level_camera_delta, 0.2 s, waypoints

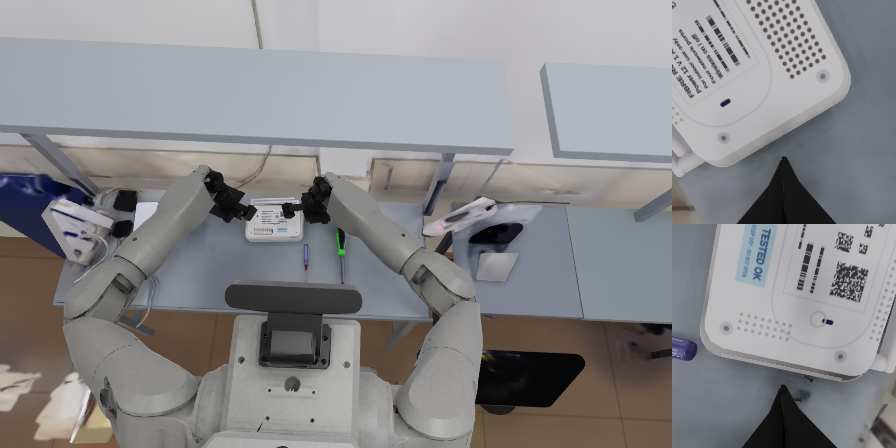R -58 1331 569, -27 96 -6, -27 -2 96, 0. L -284 1327 572, 24 96 -13, -50 0 -87, 0. Camera 1372, 2 92 38, 100 -2 0

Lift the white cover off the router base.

R493502499500500500500 L509504497498500500500
